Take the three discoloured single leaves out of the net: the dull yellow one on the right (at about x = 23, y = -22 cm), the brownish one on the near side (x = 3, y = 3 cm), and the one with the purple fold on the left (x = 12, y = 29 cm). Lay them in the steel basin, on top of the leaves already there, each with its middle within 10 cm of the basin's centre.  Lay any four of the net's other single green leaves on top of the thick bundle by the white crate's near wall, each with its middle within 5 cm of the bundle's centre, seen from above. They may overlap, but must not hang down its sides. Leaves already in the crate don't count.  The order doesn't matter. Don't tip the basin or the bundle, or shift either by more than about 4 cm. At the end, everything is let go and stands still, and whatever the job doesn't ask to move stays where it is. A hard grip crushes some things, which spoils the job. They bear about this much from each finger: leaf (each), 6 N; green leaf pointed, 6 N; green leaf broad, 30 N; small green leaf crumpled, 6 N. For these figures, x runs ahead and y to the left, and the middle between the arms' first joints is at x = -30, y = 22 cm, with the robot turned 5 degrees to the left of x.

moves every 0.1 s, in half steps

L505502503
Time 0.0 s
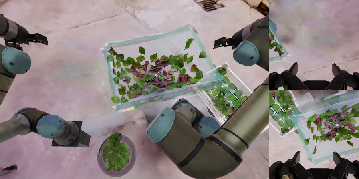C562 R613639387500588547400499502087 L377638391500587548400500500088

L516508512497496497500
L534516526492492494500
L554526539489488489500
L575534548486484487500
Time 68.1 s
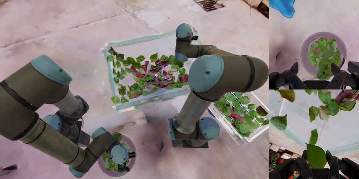C562 R603686454542571556412517544054 L483749263500600500400500493085

R781438468488540518500
R766436441491540519500
R744438422491538519500
R714440409495534518500
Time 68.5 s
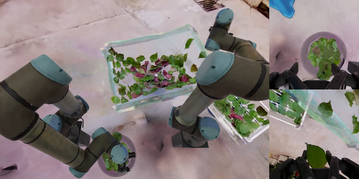C562 R645676445545579542422512562054 L483749263500600500400500493085

R680446406496530516500
R642454412500524515500
R601464429499520511500
R560478455500512506500
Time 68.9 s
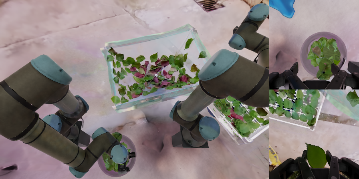C562 R672667429544583533433506574054 L483749263500600500400500493085

R526490481
R507496494
hold
hold
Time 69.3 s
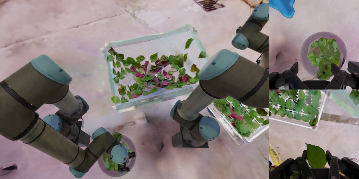C562 R675666427544584532434506575054 L483749263500600500400500493085

hold
hold
R515528488497502505500
R550600449488512516500
R590700387473522530500
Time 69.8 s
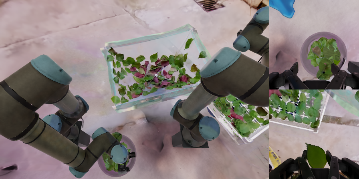C562 R678671424542586530436505576054 L483749263500600500400500493085

R570664405478518525500
R566702362474524534500
R549740315473532547500
R541716331474530542500
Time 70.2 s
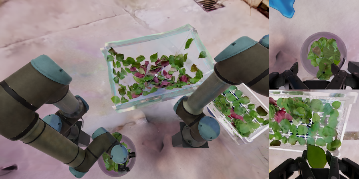C562 R692710398525597508448506585054 L483749263500600500400500493085

R502702323480530547500
R466696312483534552500
R467676331486530547500
R445632366492526539500
